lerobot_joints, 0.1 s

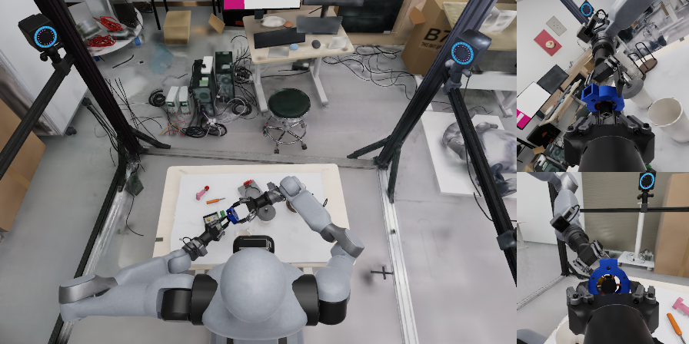R joints -19 67 -22 71 28 0 -80, 412 106 196, -34 90 -28, 94 35 1, 76. L joints 58 -14 26 -121 -5 -4 -24, 404 126 186, 74 -61 -26, -60 -45 -66, 24. Camera -157 -11 1459, 54 0 -84, -1 -100 0
{"right_j1.pos": -18.9, "right_j2.pos": 67.0, "right_j3.pos": -22.0, "right_j4.pos": 70.6, "right_j5.pos": 28.4, "right_j6.pos": -0.2, "right_j7.pos": -80.4, "right_grip.pos": 85, "left_j1.pos": 58.5, "left_j2.pos": -13.9, "left_j3.pos": 26.1, "left_j4.pos": -120.8, "left_j5.pos": -4.8, "left_j6.pos": -4.1, "left_j7.pos": -23.9, "left_grip.pos": 27}

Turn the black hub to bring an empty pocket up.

{"right_j1.pos": -18.9, "right_j2.pos": 67.0, "right_j3.pos": -22.0, "right_j4.pos": 70.6, "right_j5.pos": 28.4, "right_j6.pos": -0.2, "right_j7.pos": -80.5, "right_grip.pos": 39, "left_j1.pos": 59.0, "left_j2.pos": -14.7, "left_j3.pos": 26.5, "left_j4.pos": -120.6, "left_j5.pos": -2.7, "left_j6.pos": -3.2, "left_j7.pos": -25.8, "left_grip.pos": 0}
